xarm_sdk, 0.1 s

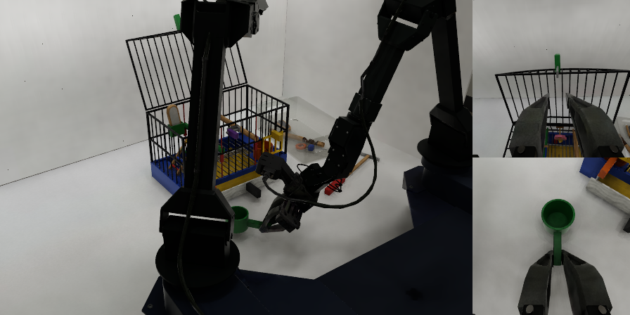R 153 51 40, 50 38 -78, 63 -78 2, 11. L 519 -15 357, 89 12 -44, 9 -99 -8, 25. Camera -485 553 668, 72 -48 -50, -56 -83 0
right.set_servo_cartesian([152.8, 51.4, 39.6, 178.6, -38.9, 39.7])
right.set_gripper_position(136)
left.set_servo_cartesian([518.7, -14.8, 356.8, -169.2, -63.2, -4.2])
left.set_gripper_position(308)

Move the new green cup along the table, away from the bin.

right.set_servo_cartesian([151.9, 54.3, 38.5, 179.2, -39.2, 39.3])
right.set_gripper_position(0)
left.set_servo_cartesian([537.7, -10.5, 369.2, -174.4, -67.9, -1.3])
left.set_gripper_position(310)
